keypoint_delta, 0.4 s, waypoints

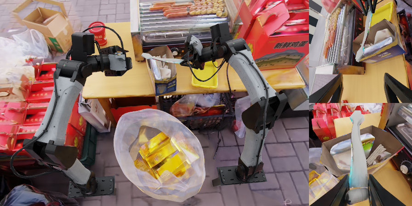R 116 622 557, -81 55 21, 24 -1 97, 30. L -125 543 495, 67 49 55, 8 69 -72, 62. Camera 816, -2 88 48, 100 2 0

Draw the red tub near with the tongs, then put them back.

R494486495504490545484477485 L500500500500497503500503497
